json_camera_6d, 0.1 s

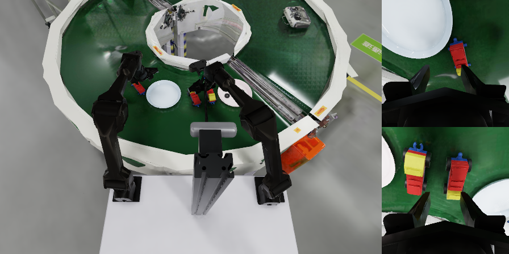R 50 -179 1046, -17 14 98, -91 37 -21, 46. L -234 -228 1067, -7 11 99, -95 31 -10, 53. Camera 936, 1 -47 -88
{"right": {"position": [0.050, -0.179, 1.046], "rotation": [0.390, 0.918, -0.069, -0.906, 0.369, -0.210], "gripper": 0.046}, "left": {"position": [-0.234, -0.228, 1.067], "rotation": [0.319, 0.944, -0.084, -0.945, 0.310, -0.102], "gripper": 0.053}}

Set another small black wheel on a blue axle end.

{"right": {"position": [0.062, -0.195, 1.032], "rotation": [0.426, 0.904, 0.030, -0.877, 0.421, -0.231], "gripper": 0.046}, "left": {"position": [-0.252, -0.227, 1.076], "rotation": [0.437, 0.893, -0.107, -0.892, 0.415, -0.181], "gripper": 0.054}}
